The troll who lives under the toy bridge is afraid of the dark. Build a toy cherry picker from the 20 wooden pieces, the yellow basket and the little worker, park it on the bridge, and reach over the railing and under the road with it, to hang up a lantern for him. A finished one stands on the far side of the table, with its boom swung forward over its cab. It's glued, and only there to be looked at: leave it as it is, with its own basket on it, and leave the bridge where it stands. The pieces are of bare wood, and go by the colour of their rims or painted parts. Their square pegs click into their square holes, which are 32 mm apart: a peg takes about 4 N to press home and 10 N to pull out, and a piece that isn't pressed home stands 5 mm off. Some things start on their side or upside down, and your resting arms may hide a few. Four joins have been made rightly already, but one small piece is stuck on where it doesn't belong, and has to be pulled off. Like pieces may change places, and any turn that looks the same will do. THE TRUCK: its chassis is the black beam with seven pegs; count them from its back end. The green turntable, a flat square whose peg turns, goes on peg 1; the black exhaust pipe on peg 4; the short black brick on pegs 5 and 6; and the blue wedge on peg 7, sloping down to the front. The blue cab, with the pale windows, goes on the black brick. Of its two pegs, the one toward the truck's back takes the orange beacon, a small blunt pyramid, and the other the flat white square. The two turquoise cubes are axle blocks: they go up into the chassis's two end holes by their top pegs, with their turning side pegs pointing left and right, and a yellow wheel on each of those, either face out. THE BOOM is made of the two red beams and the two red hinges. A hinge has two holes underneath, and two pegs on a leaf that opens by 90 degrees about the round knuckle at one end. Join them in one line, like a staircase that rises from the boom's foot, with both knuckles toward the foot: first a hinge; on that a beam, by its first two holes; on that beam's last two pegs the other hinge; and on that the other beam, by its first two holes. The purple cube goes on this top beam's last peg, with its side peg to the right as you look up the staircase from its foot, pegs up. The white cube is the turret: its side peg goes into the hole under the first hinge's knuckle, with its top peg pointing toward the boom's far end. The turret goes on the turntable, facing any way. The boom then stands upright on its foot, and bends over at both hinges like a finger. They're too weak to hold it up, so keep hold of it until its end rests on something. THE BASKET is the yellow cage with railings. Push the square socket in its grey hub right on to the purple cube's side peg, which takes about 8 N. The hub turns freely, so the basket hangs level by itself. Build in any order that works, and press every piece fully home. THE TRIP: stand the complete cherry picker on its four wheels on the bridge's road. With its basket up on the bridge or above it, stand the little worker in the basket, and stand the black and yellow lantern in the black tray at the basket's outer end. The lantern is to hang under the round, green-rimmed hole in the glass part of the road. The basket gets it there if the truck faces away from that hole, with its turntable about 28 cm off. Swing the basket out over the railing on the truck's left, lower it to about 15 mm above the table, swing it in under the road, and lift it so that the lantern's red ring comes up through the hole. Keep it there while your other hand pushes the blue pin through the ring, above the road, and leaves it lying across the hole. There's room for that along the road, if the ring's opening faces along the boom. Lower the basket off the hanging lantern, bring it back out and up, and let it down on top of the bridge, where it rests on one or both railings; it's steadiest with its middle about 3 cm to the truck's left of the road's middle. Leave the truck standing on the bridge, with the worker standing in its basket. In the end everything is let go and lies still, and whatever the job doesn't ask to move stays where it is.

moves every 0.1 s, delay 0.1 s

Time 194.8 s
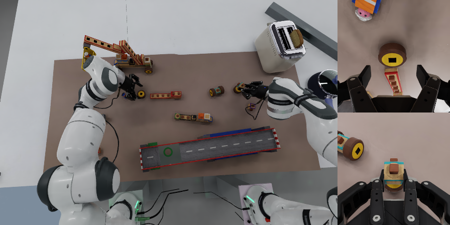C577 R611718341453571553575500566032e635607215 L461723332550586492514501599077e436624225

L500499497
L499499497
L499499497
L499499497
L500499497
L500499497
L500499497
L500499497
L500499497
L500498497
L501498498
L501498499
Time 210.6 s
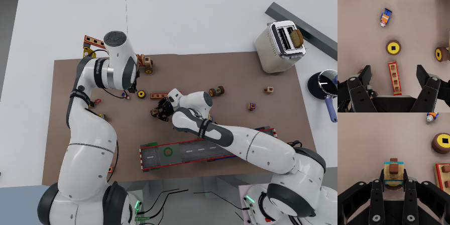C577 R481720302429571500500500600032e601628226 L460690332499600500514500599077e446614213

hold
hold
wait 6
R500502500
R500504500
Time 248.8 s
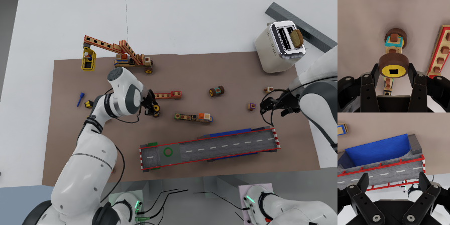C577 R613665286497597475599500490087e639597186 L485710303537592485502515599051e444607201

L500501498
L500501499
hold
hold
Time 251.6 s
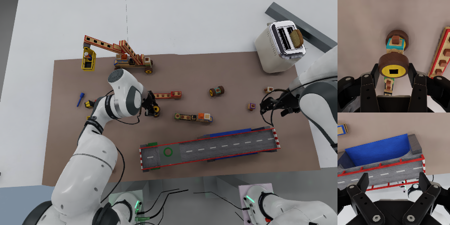C577 R613665286497597475599500490087e639597186 L485711303537592486502515599051e444606201

L500498501
L500498501
hold
L500499501
L500500501
L500501500
hold
L500502500
L500502500
L500502500
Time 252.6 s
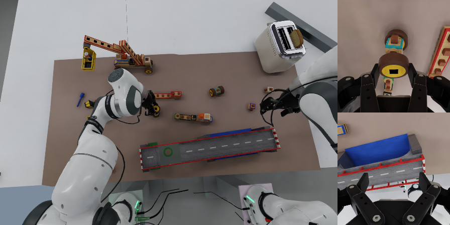C577 R613665286497597475599500490087e639597186 L485711303537592486502515599051e444607202

L500502500
L500502500
hold
L499502499
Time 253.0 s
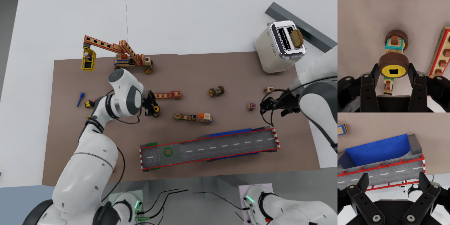C577 R613665286497597475599500490087e639597186 L485712303536592485502515599051e444607202

L499501499
L498501498
L497501498
L497501497
L496501496
L496502496
L495502496
L496502495501499499490
L496502495502499498490
L496502495503499497490
L497501494504498495490
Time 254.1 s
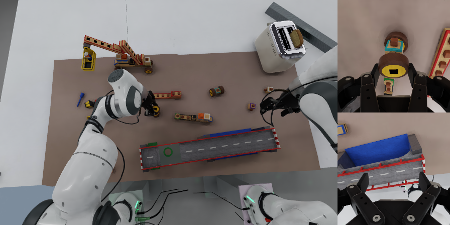C577 R613665286497597475599500490087e639597186 L484713303537592485503515599051e443607202

L497501494505498494490
L497501493507498494490
L496501492507498494490
L496502491508498494490
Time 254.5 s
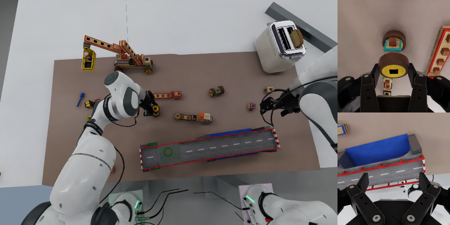C577 R613665286497597475599500490087e639597186 L484712304542590489503511599051e443606201

L496502491508499494490
L496502491507499494490
L497502492507499495490
L497502492506498495490
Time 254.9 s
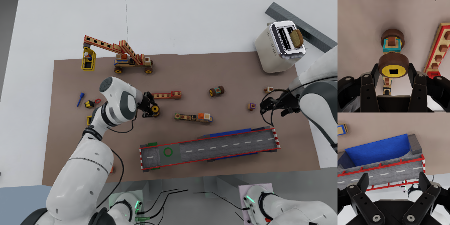C577 R613665286497597475599500490087e639597186 L484712303548588495504504600051e442605198

L497502493505498497490
L497503493504498498490
L498503493503498499490
L498503493
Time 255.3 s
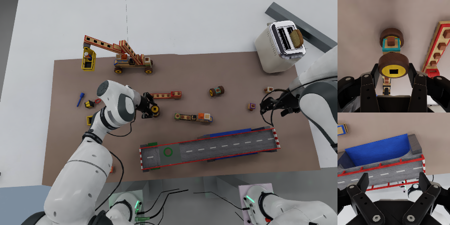C577 R613665286497597475599500490087e639597186 L484712303551586498504500600051e441604197

L498503493
L498503493
L498503493
L498503493
L498503493
L498503493
L498503493
L498503493
L498501493
L498499493
L498496493
L498492493
L498492493
L498493493
L498493493
L499493493
L499493493
L499493493
L499493493
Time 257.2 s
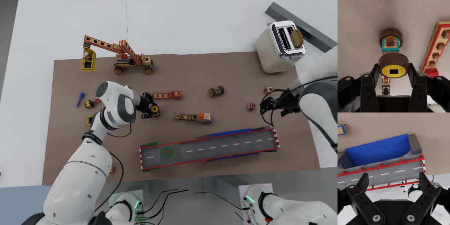C577 R613665286497597475599500490087e639597186 L484712303551586499503499600051e441604196

L500494493
L500496495
L501499498
hold
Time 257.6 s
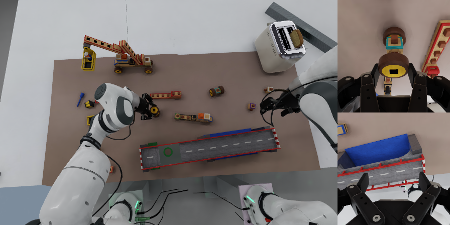C577 R613665286497597475599500490087e639597186 L483710301551586500503498600051e441603193

L501502502
L501502503
L501501503
L501501503
L501501503
L501501503
L501501503
L501501503
L501501503
L501501503
L501501503
L501502503
L500502502
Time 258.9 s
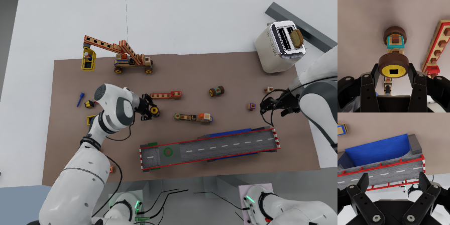C577 R613665286497597475599500490087e639597186 L483710301551586501502498600051e441602193

L500502502
L500501501
hold
hold
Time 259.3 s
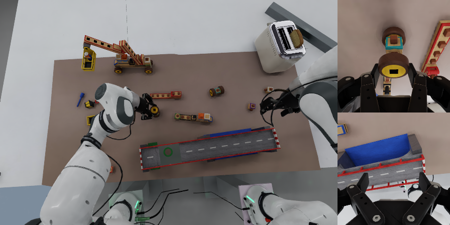C577 R613665286497597475599500490087e639597186 L484711302551586500502498600051e441603193

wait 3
L501500499500500499490
L501501499
L500502499
L500503499
L500503498
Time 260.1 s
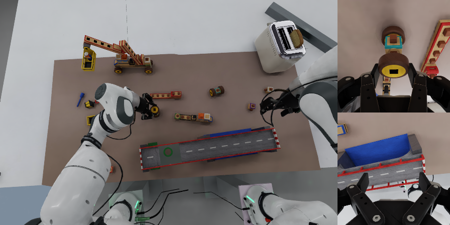C577 R613665286497597475599500490087e639597186 L484711302552585500502499600051e441603194

L499503498
L499503499
L499503499
L499502499
L499502499
hold
L499501499
L499501498
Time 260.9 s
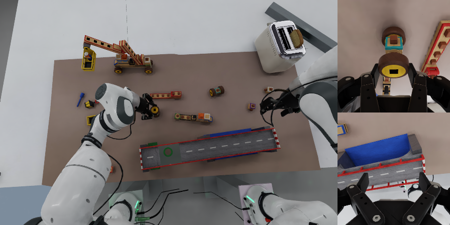C577 R613665286497597475599500490087e639597186 L484711302552585500502499600051e441603194

L499502498
L499502499
hold
hold
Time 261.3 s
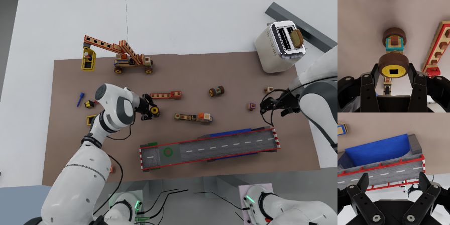C577 R613665286497597475599500490087e639597186 L484712301552585500502499600051e441603194

L500501500
hold
hold
L500501499
hold
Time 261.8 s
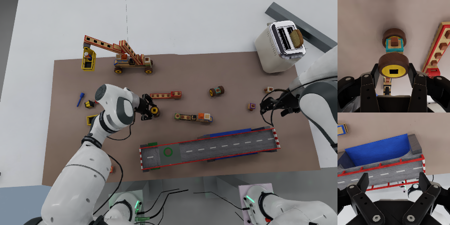C577 R613665286497597475599500490087e639597186 L483712301552585500502498600051e441603194

L501501499
L501501499
L501501499
L501502498
L501503498
L500503498
L500503497
L500503497
L500503497
L500503497
L500503497
L500503497
L500503497
L500503497
L500503497
L500501498
L501500498
hold
L501500499
L502500499
L502500500
L503500500
L503500500
L504500501
L504500501
L504501501
L503502500
L502503500
L501503499
L501503499
L501503499
L501503499
L501503499
L501503499
L501503499
L501503499
L501503499
L500503499
L499503498
L499503499
L498503499
L499503500
L499503500
L499503500
L500503500
L500503500
L501503500
L501503499
L501503498
L501503498
L500503497
L500503497
L499503497
L498503498
L498503498
L498503499
L498503499
L498503500
L499503501
L500503501
L501503501
L501503500
L502503500
L502503499
L502503498
L502503497
L501503497
L500503496
L499503496
L499503497
L499503498
L500503498
L500503499
L500503499
L500503499
L500503499
L500503499
L500503499
L500503499
L500503499
L500503499
L500501499
L500499499
L500496499
L500493499
L500493499
L500493499
L500493499
L500493499
L500493499
L500493499
L500493499
L500493499
L500493499
